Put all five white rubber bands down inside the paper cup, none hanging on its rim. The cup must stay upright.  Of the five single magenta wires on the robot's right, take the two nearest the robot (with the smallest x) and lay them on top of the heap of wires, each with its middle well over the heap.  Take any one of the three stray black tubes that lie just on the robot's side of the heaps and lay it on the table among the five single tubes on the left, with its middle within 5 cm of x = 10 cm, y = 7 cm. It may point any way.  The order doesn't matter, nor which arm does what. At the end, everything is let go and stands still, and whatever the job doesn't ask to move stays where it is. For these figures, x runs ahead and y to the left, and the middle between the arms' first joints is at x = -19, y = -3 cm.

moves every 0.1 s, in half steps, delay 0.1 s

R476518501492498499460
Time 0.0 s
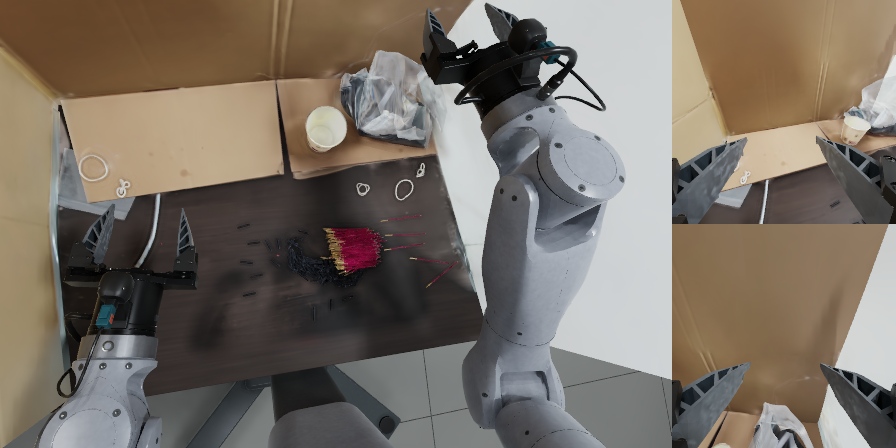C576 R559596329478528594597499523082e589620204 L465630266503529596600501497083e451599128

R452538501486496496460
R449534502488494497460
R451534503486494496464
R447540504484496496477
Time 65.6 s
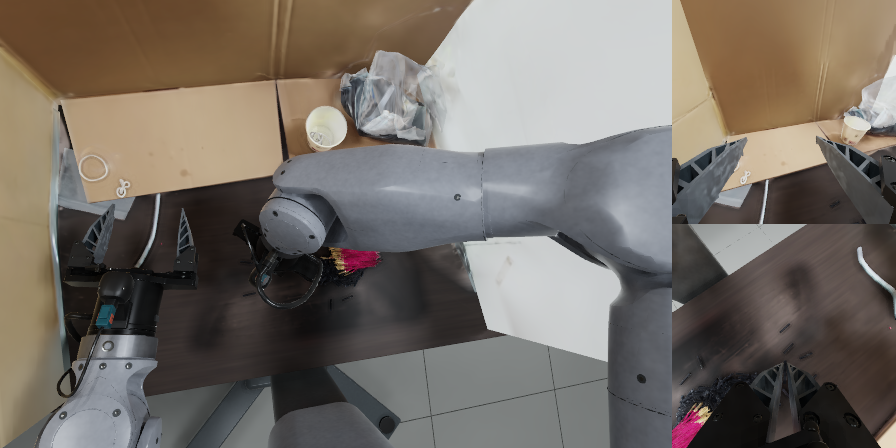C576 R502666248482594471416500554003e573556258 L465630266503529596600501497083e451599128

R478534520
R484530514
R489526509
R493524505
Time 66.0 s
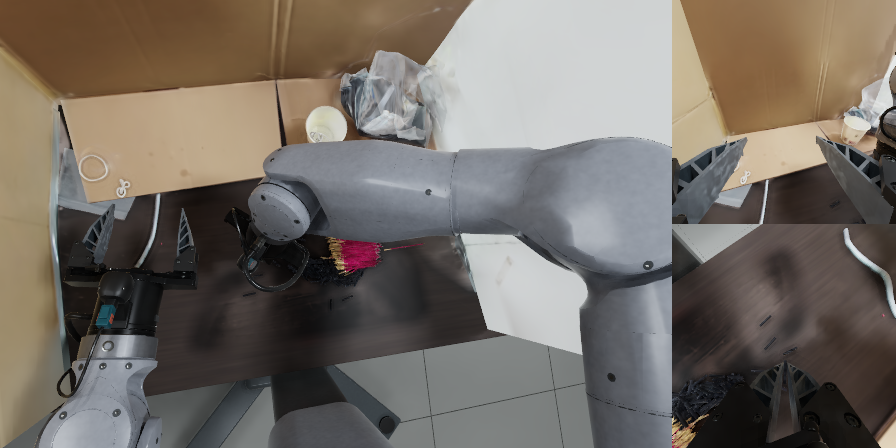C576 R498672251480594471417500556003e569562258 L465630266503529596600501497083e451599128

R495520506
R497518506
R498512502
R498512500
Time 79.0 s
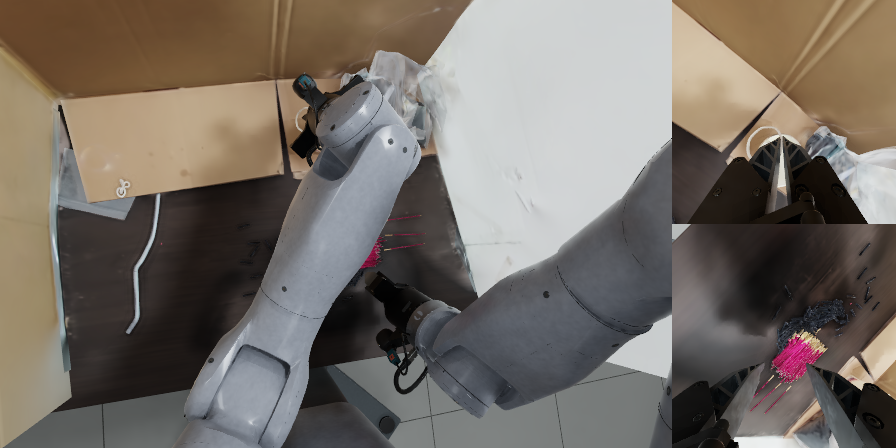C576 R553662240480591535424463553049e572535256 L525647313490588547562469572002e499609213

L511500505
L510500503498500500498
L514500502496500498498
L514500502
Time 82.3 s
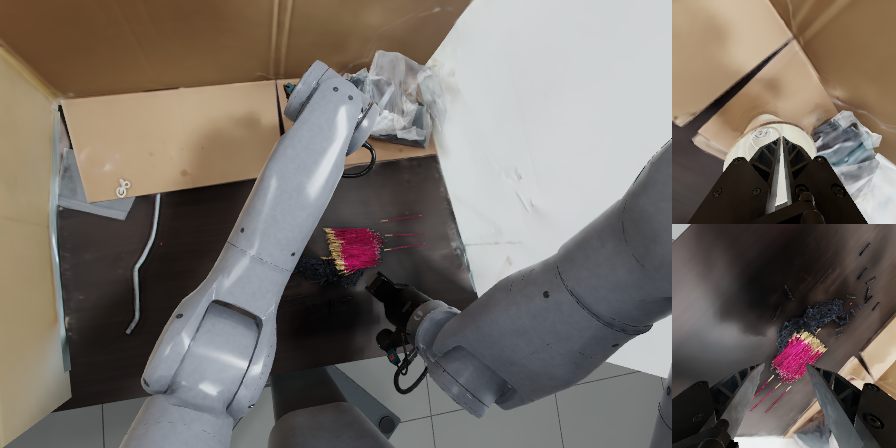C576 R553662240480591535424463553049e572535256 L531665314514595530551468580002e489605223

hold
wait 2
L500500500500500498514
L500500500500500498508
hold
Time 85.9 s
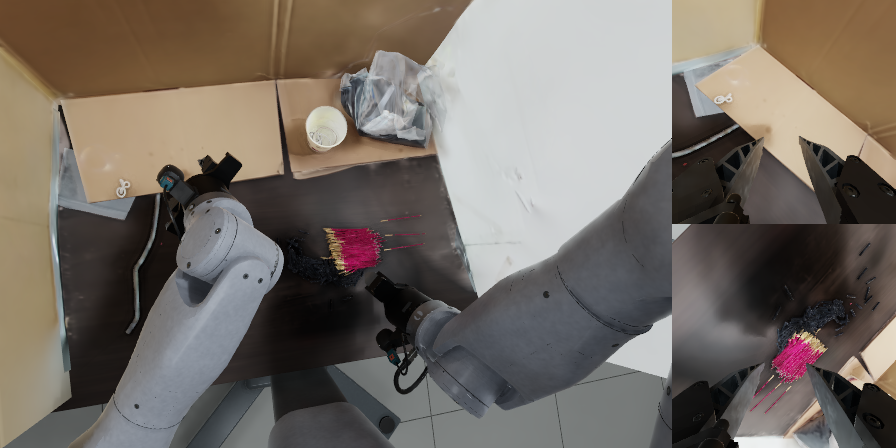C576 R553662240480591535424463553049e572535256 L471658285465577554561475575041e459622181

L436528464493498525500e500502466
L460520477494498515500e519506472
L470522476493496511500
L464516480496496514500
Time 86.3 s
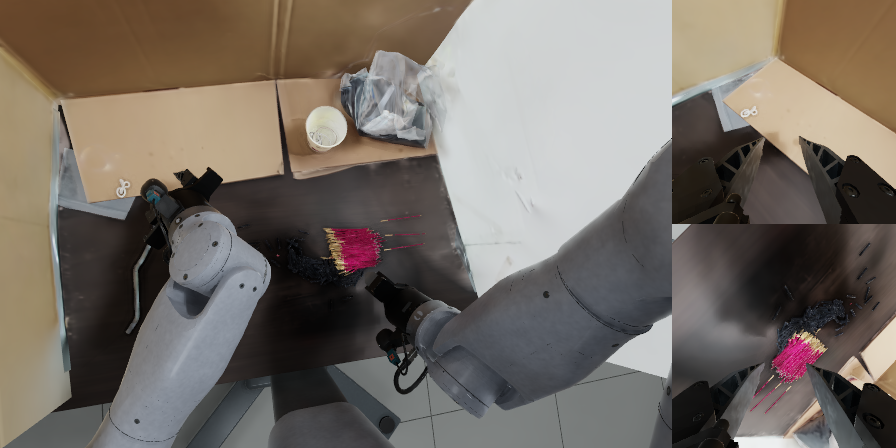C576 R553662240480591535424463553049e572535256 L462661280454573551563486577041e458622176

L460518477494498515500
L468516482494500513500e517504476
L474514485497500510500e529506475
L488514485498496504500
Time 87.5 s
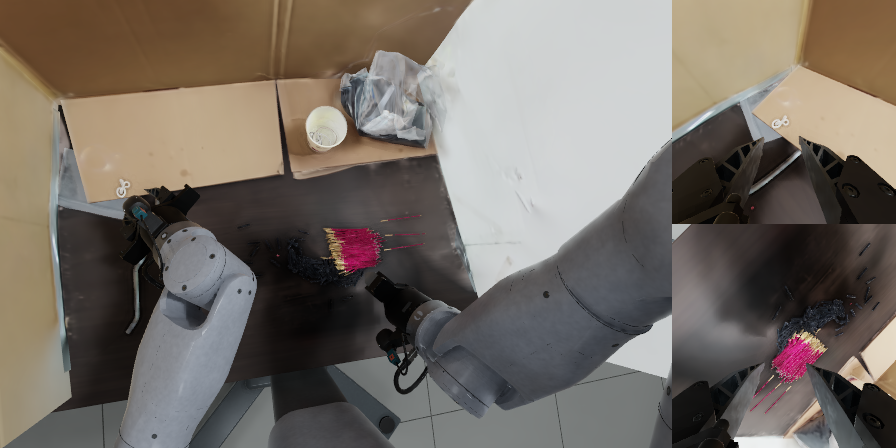C576 R553662240480591535424463553049e572535256 L450666274442567546562499578041e464623169

L500502500e515502496
L502504498
hold
hold
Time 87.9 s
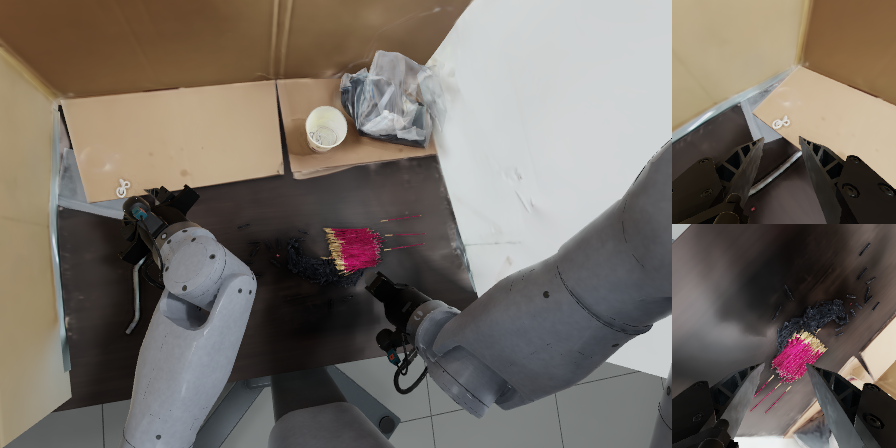C576 R553662240480591535424463553049e572535256 L450666274442567546562500578041e464623169

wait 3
L487510511
L471520521
L460524530
L458526531e499502524
L469520525e506502517
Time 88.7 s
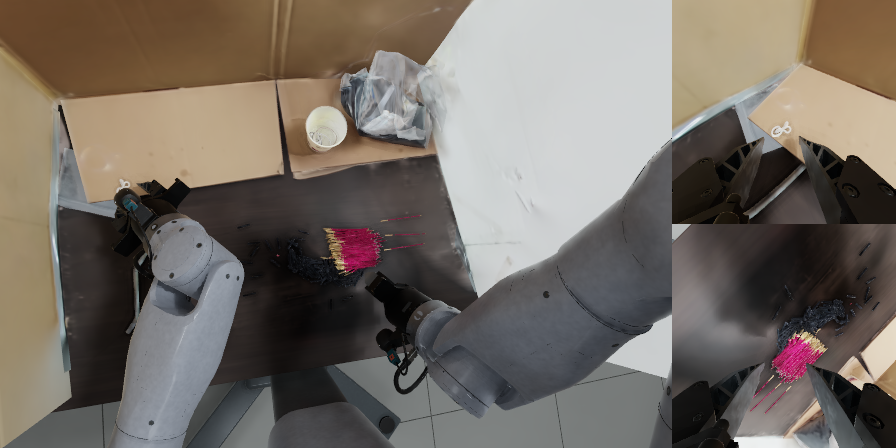C576 R553662240480591535424463553049e572535256 L444671279442567547563500578041e464623172

L483516512
L491514507
L493514505
L496506504500500500460
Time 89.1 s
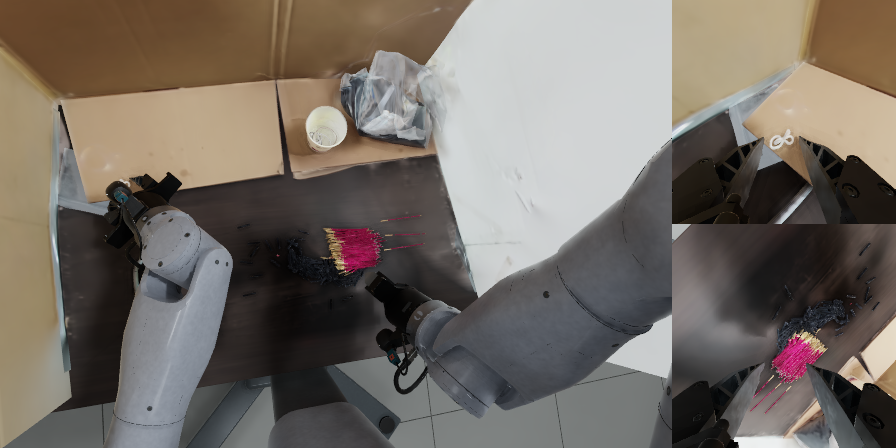C576 R553662240480591535424463553049e572535256 L441674281442567547562499578035e464623174

L498506500498500500460
L500506500498502500471
L502506498498502500472
L502506498498500500472
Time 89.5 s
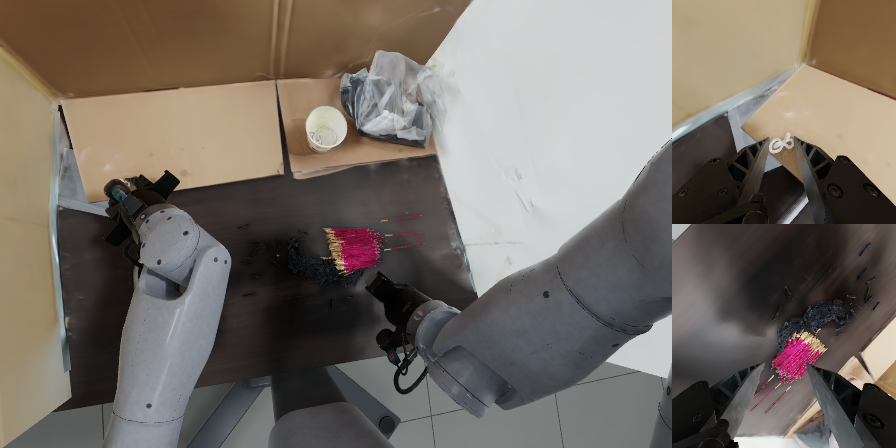C576 R553662240480591535424463553049e572535256 L441674281442566547562500578029e464623174

L508480499
L516456502
L519436508
L521432510
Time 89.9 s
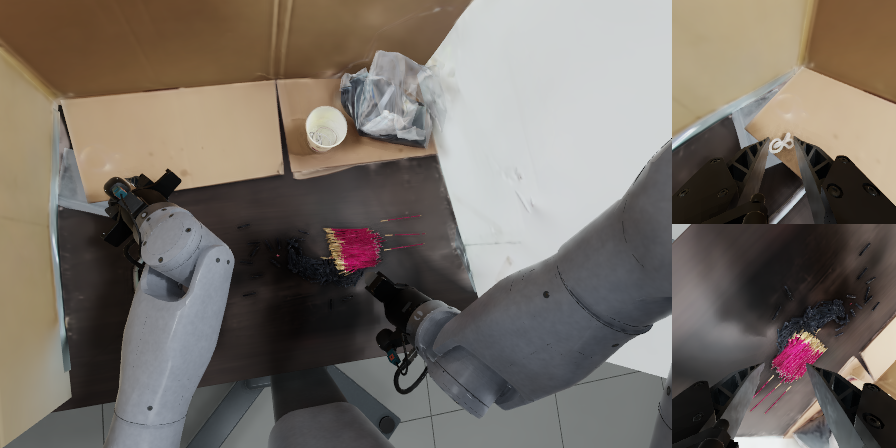C576 R553662240480591535424463553049e572535256 L443668281442567545562502578029e465623175

L513456508e524504501
L505482507e520502498
hold
hold
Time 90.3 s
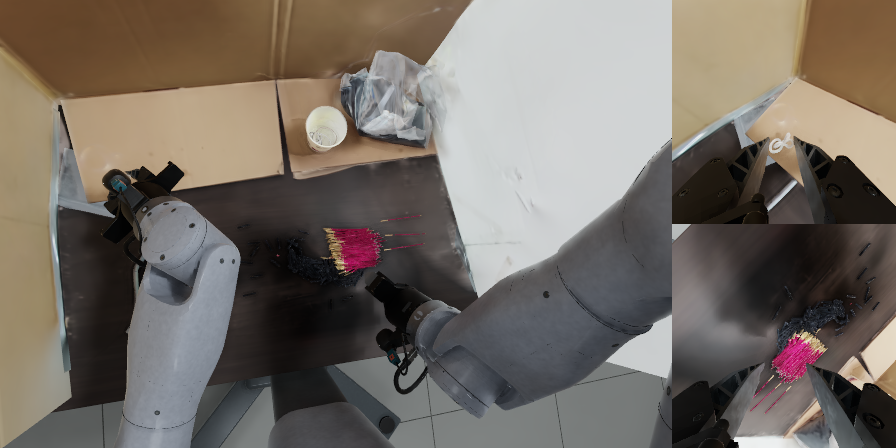C576 R553662240480591535424463553049e572535256 L444663282442567546562500578029e469624175

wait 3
L529492511503502492490
L556486520504502486490
L550486520503502490490
L550486522503502490490e547502513
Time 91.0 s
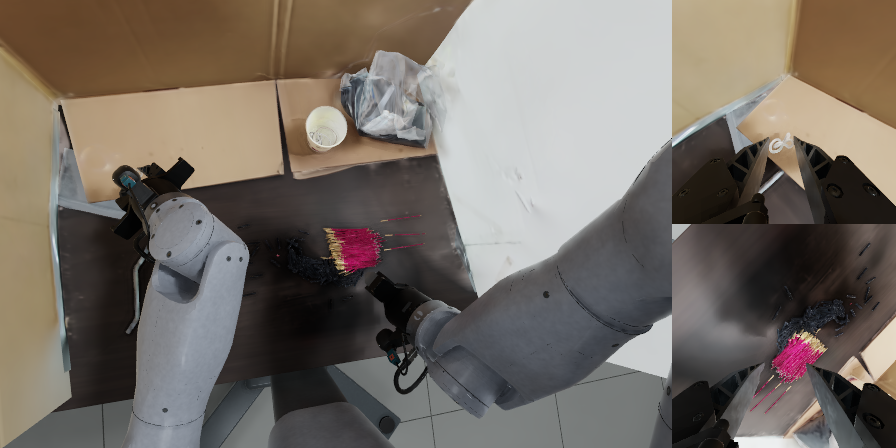C576 R553662240480591535424463553049e572535256 L452661284446570548563495577029e473624177

L560486523504502486490e559500515
L573486527504500482490
L546488517503500488490
L548488520503502488490
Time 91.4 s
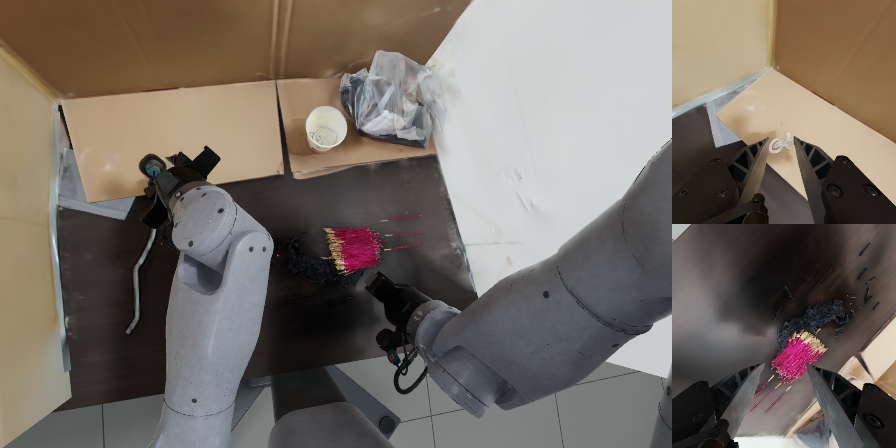C576 R553662240480591535424463553049e572535256 L463658289453573550563488577029e481624180

Re502502500 L531492512503502492490e521498508
L544488517503502490490e531496514
Re500502500 L529494509501500494490e511498511
Re500502500 L515496506e487500511
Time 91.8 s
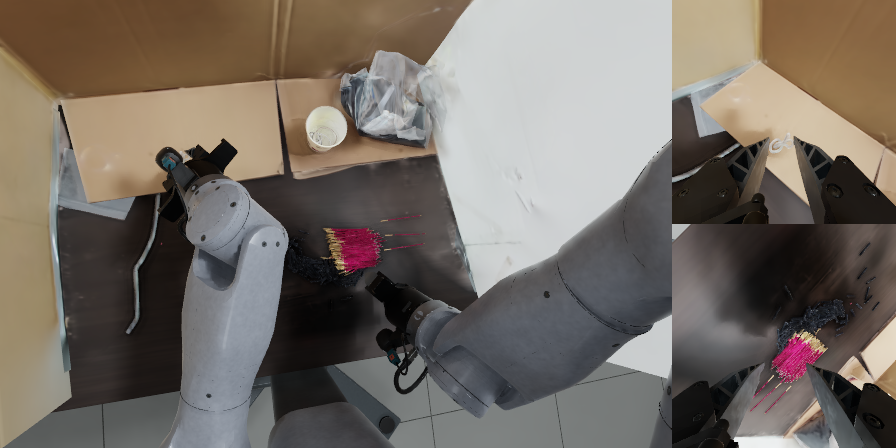C576 R553662240480591535424463553049e572535256 L470656291458575551563483576029e485623182

L527494511501500494490
L531492514503500494490
Re500502500 L521494510e503498508
Re500502500 Le485502504
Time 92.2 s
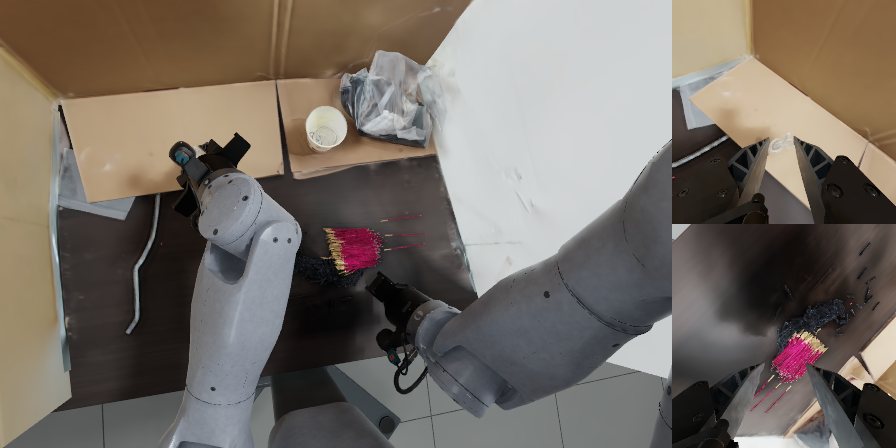C576 R553662240480591535424463553049e572535256 L475655293461576552562480576029e485623184

L527494511501502494490
Re500502500 L525494511501502494490e503498512
L542488517503502490490
Re500502500 L527494511501500494490e500498514
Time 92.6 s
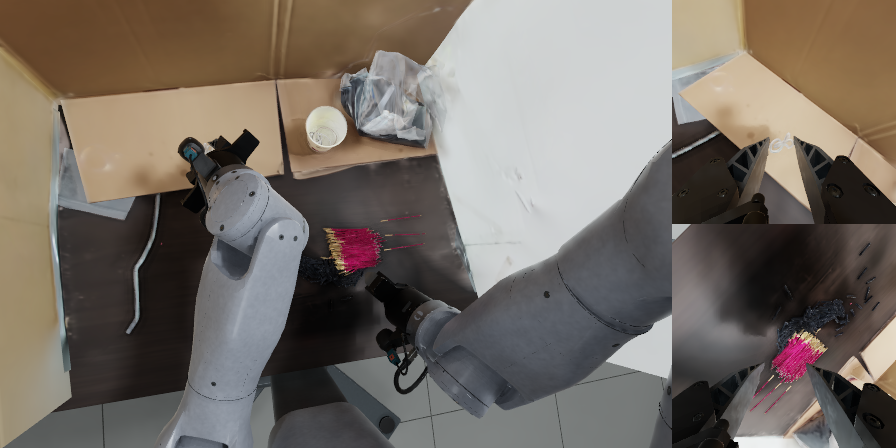C576 R553662240480591535424463553049e572535256 L479654295464577553562477575028e485623186

L545490515503502490490
Re500502500 L527494511503500494490e496498514
L521494508
Re500502500 L504498502e493500507
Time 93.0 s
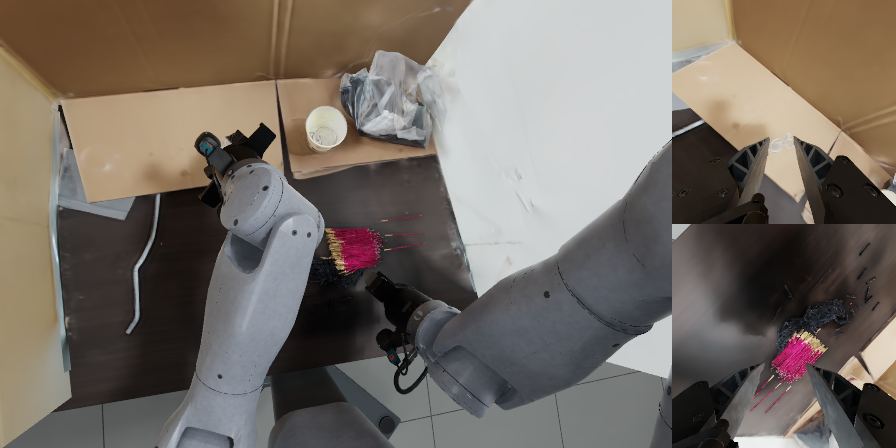C576 R553662240480591535424463553049e572535256 L485653297468578554561473574028e486622189

L531494512501502494490
Re500502500 L527496511501502494490e498498516
L542490517503500490490
Re500500500 L525494511e496496518
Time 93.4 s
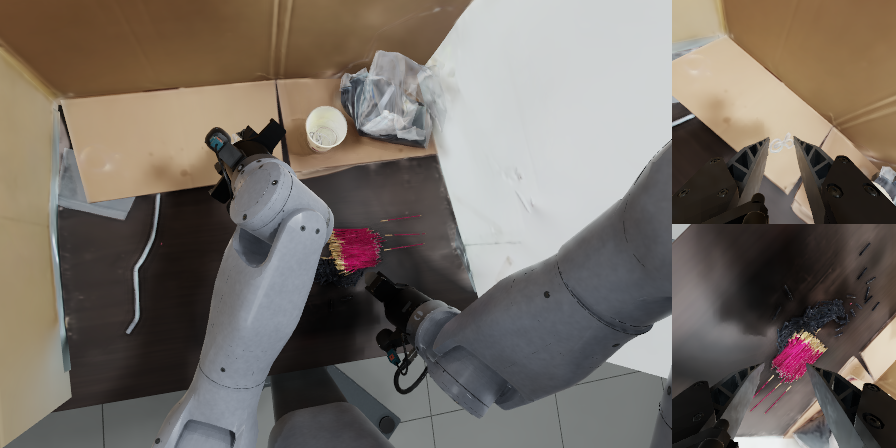C576 R553662240480591535424463553049e572535256 L490652299471578555560470574028e486622191

L545490515501502492490
L531494514
Re500500500 L521496508e499498512
L533496510501500492490
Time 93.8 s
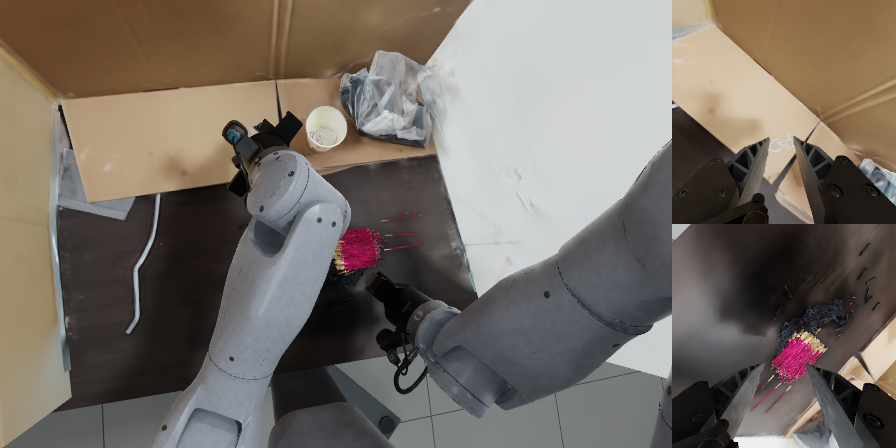C576 R553662240480591535424463553049e572535256 L497651301475579556560467573028e487621194

Re500500500 L527496509501500494490e501496512
L545494515503502492490
Re500500500 L527498511e500496514
L545496515501502490490
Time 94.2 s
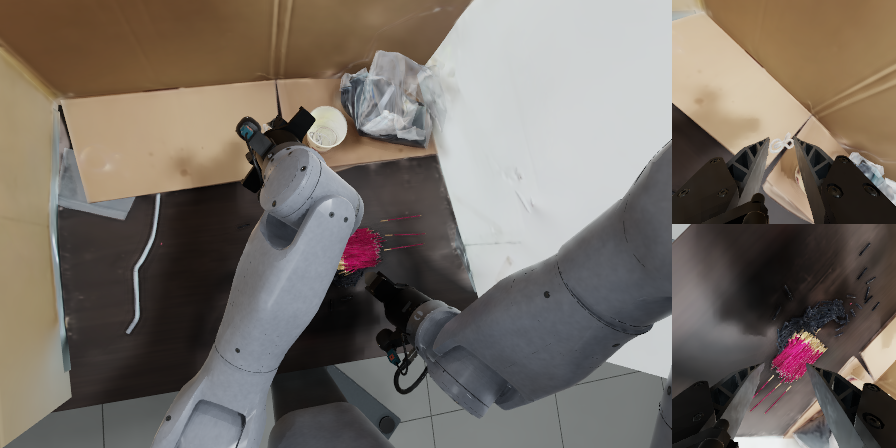C576 R553662240480591535424463553049e572535256 L504650303479580557558463572028e488620197

Re500500500 L527496511501500494490e502494516
L521496508
Re500500500 L504500502e489498509
L531502510494500495490
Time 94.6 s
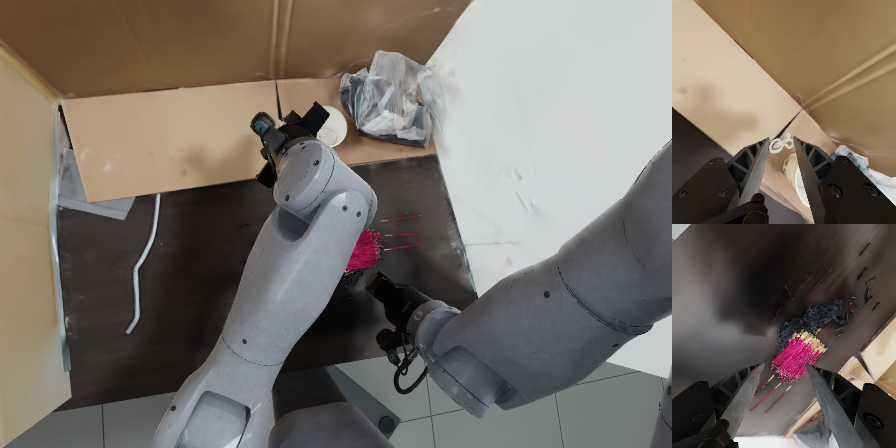C576 R553662240480591535424463553049e572535256 L509650305482581557557462573028e490618201

L554504518489502493490
L574500523485502490490
L549500516491500493490
L547502515491500493490
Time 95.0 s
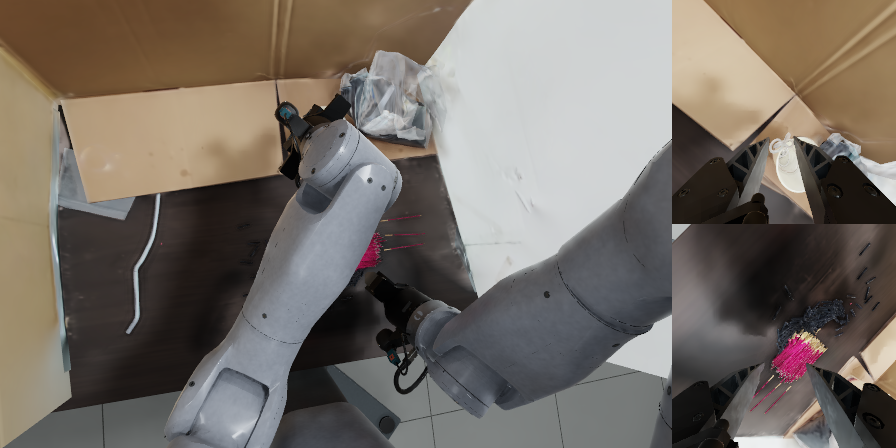C576 R553662240480591535424463553049e572535256 L519650308487585551556464574028e494614207

L551512516489500493490
L551506516491500495490
L533512510485502490490e501474540
L523520507478502485490e491474545
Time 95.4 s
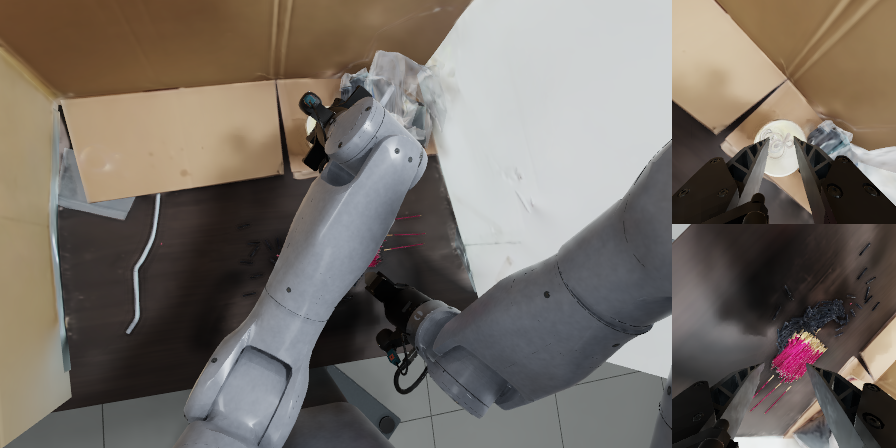C576 R553662240480591535424463553049e572535256 L530653310494590543555467577028e498609213

L501522508477500487490
L500520504477500487490
L498518502479500488490
L498510502489500493490e481486526
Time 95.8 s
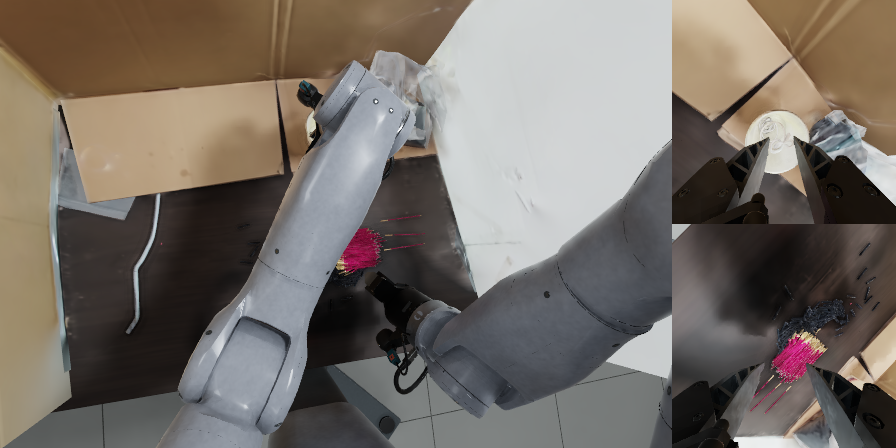C576 R553662240480591535424463553049e572535256 L530657310503596528552475581028e497605220

L498508500491500495490e475488523
L492512501488502497490
L494514501487502494490
L496514502485500492490
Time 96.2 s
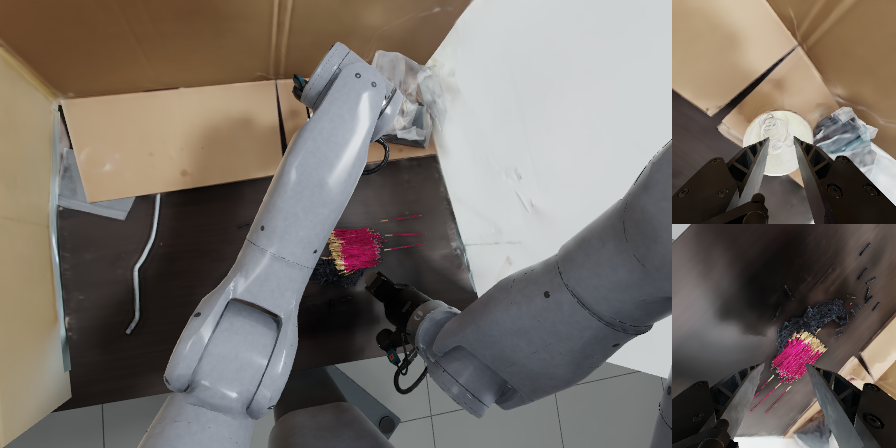C576 R553662240480591535424463553049e572535256 L530660310508598520552479583028e495602225

L498510502491500495490
Le485494512
Le485500506
L492500503
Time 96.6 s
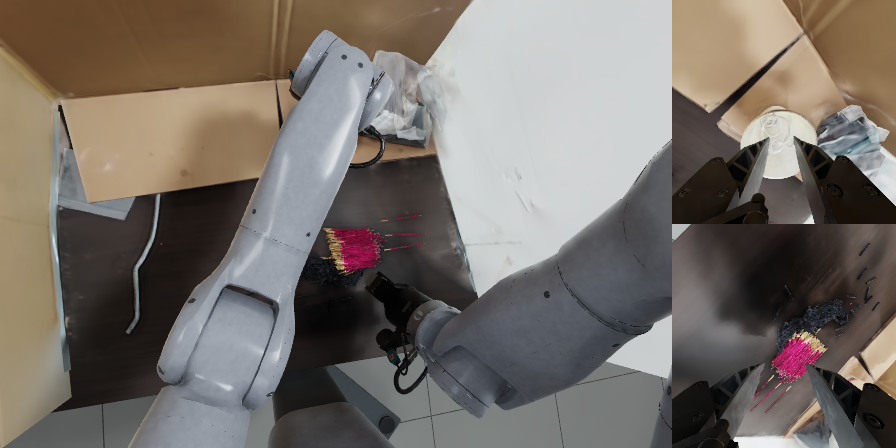C576 R553662240480591535424463553049e572535256 L531661310510598516552481583028e494600227

hold
hold
hold
hold
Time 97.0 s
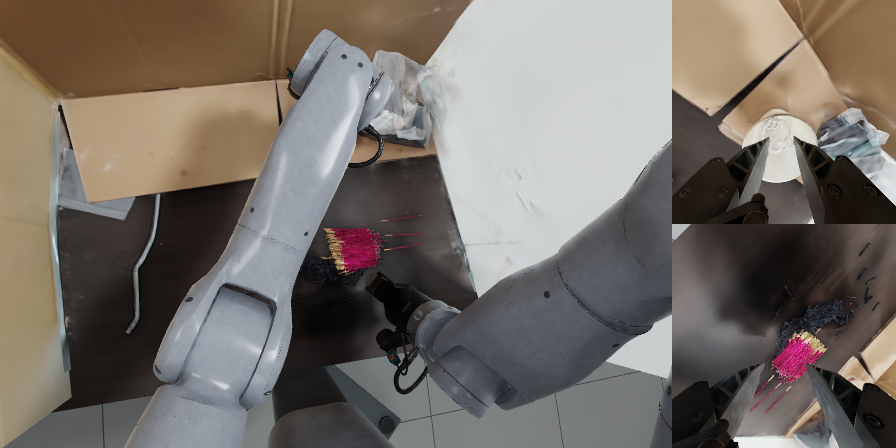C576 R553662240480591535424463553049e572535256 L530661310510598516552481583028e493600228

L498500500500500500514
L498500500500500500506
hold
hold
hold
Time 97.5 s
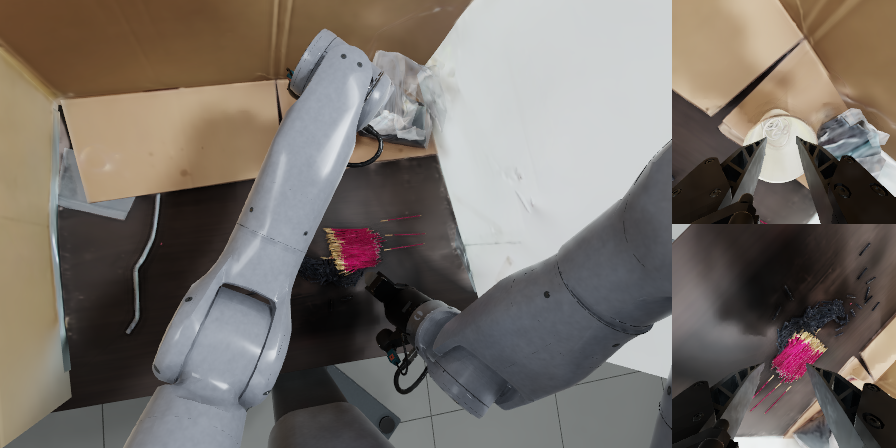C576 R553662240480591535424463553049e572535256 L530661310510598516552481583034e493600227

hold
hold
L500476500512498497500
L500452502525498495500
L498442500533498494500
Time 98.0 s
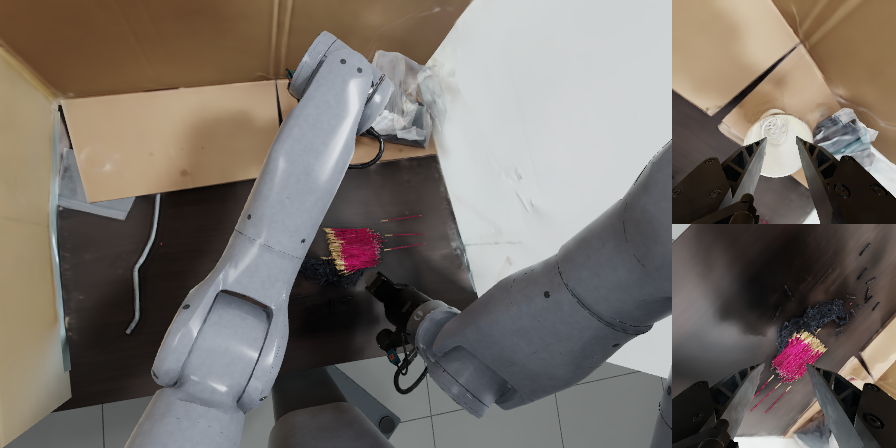C576 R553662240480591535424463553049e572535256 L530656311512596525551473582034e491604223

L494444495535496494500
L476456477531498495540e448552440
L460466463529498495540e437552432
L448478462525498497534
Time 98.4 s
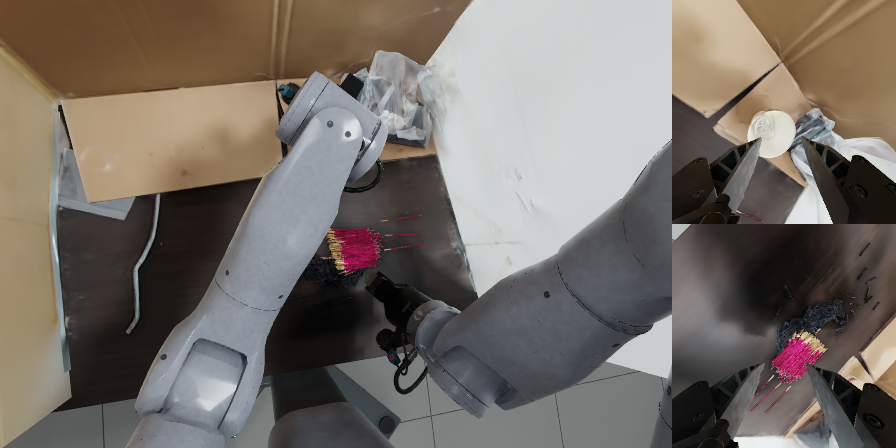C576 R553662240480591535424463553049e572535256 L526645308514588546548453574067e484614212

L458486465518498498515
L465490472516498498506
L472492477512500497500
L478496481508500499500
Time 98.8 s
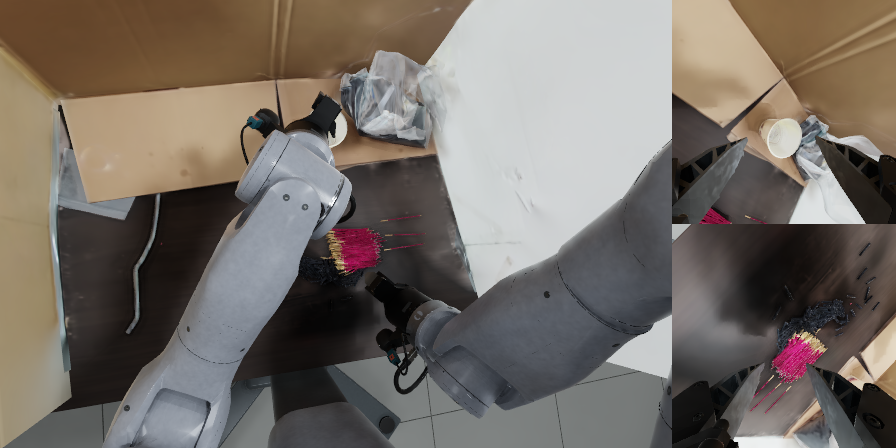C576 R553662240480591535424463553049e572535256 L519643302516581556546444569082e476620201

L483494488508500499500
L485496490506498501500
L485496490506498501500
L487496490
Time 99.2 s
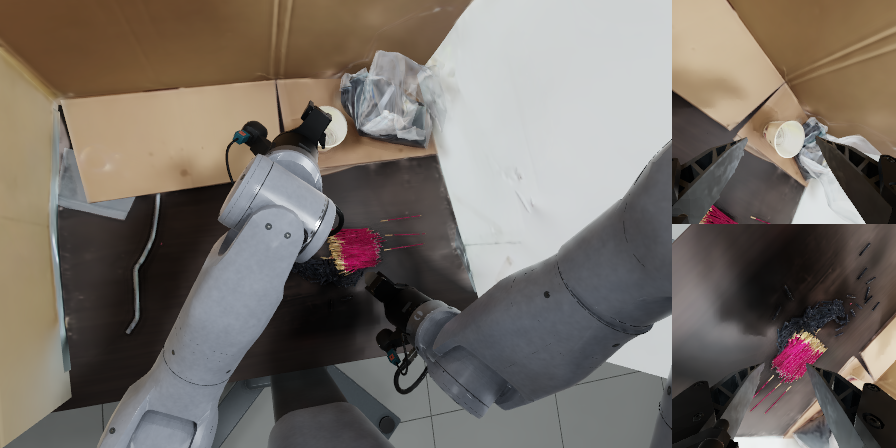C576 R553662240480591535424463553049e572535256 L516642299516579560546440566082e472621196

L487496490504500498500
L487496492506500499500
L489498495
L492500497
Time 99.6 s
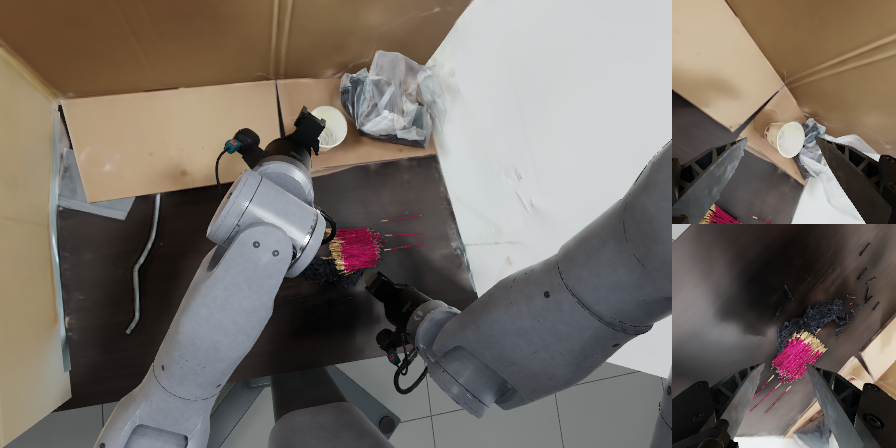C576 R553662240480591535424463553049e572535256 L514641297516577562545438564082e471622193

hold
hold
hold
hold
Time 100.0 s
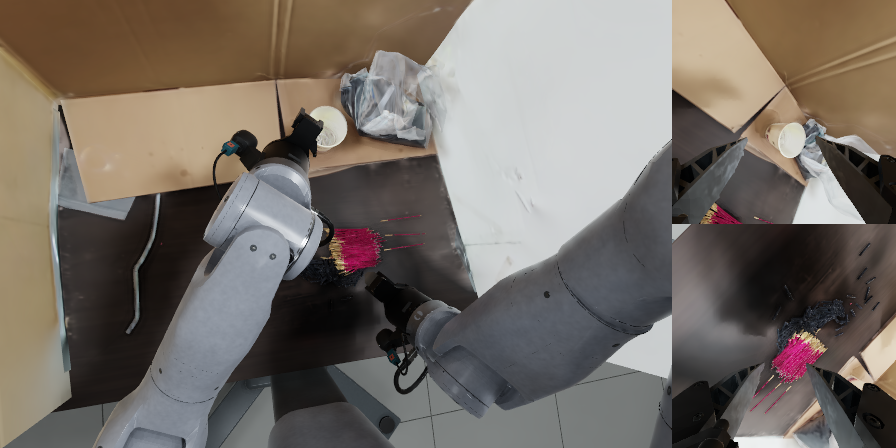C576 R553662240480591535424463553049e572535256 L514641297516577562545438564082e470622192

hold
hold
hold
hold
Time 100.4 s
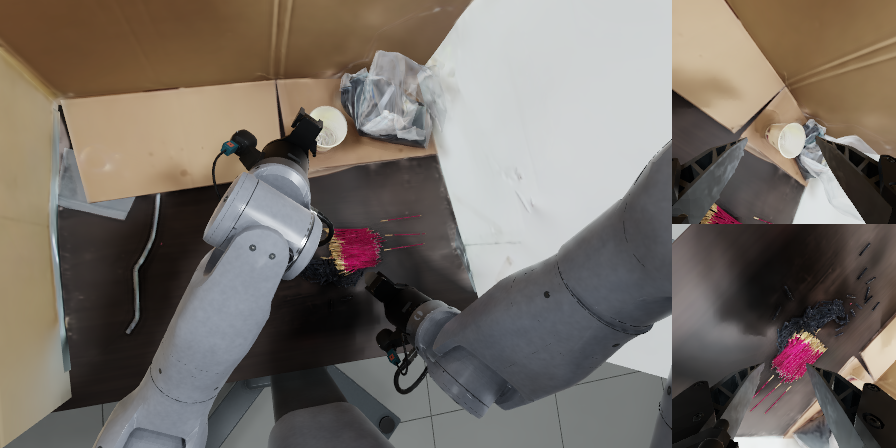C576 R553662240480591535424463553049e572535256 L514641297516577562545438564082e470622192

hold
hold
hold
hold
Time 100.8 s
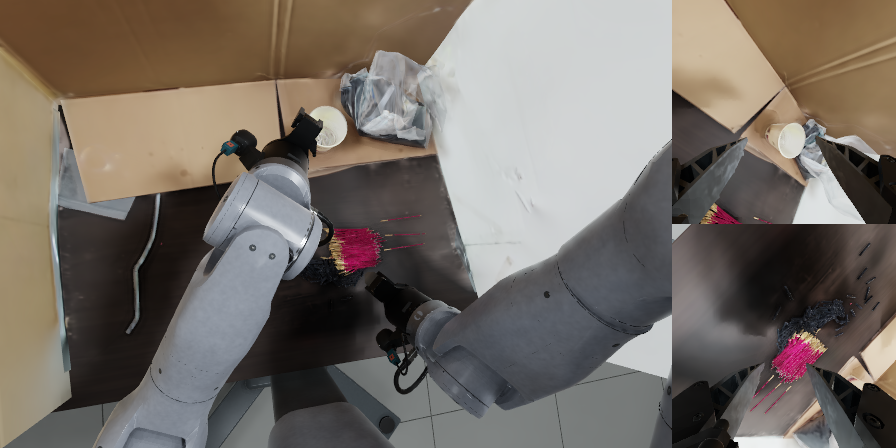C576 R553662240480591535424463553049e572535256 L514641298516577562545438564082e470622192

hold
hold
hold
hold
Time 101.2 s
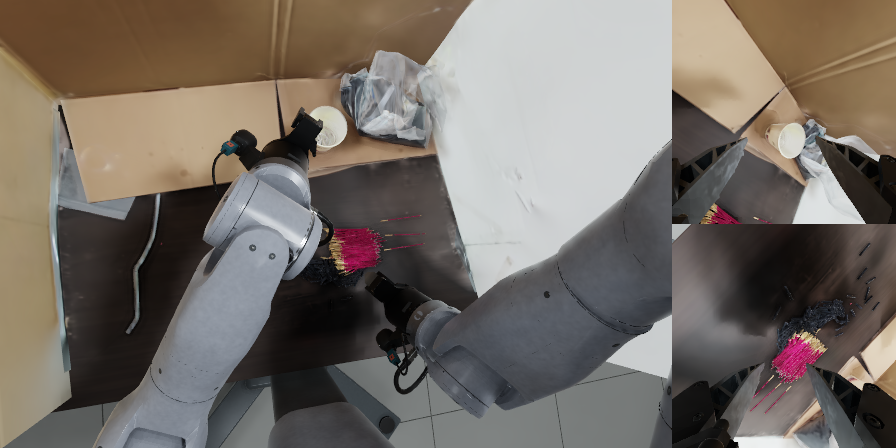C576 R553662240480591535424463553049e572535256 L514641298516577562545438564082e470622192

done
